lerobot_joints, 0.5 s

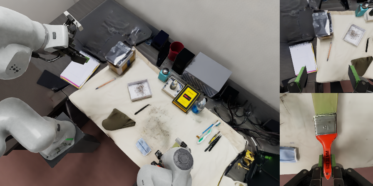R joints 47 -12 -37 -173 -16 155 29, 265 -220 54, -10 -1 -99, -2 -100 2, 18. L joints 4 -62 6 -161 2 124 11, 344 353 384, 44 -1 -90, -3 -100 -1, 87. Camera 224 -91 987, 24 22 -94, 67 -74 0
{"right_j1.pos": 46.9, "right_j2.pos": -12.3, "right_j3.pos": -36.6, "right_j4.pos": -172.6, "right_j5.pos": -16.3, "right_j6.pos": 155.0, "right_j7.pos": 29.0, "right_grip.pos": 21, "left_j1.pos": 4.2, "left_j2.pos": -62.1, "left_j3.pos": 6.3, "left_j4.pos": -160.9, "left_j5.pos": 1.8, "left_j6.pos": 124.3, "left_j7.pos": 10.7, "left_grip.pos": 100}

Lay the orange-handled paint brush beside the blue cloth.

{"right_j1.pos": 54.4, "right_j2.pos": -7.3, "right_j3.pos": -42.3, "right_j4.pos": -175.4, "right_j5.pos": -16.3, "right_j6.pos": 164.5, "right_j7.pos": 29.1, "right_grip.pos": 0, "left_j1.pos": 4.2, "left_j2.pos": -62.1, "left_j3.pos": 6.3, "left_j4.pos": -160.9, "left_j5.pos": 1.8, "left_j6.pos": 124.3, "left_j7.pos": 10.7, "left_grip.pos": 100}
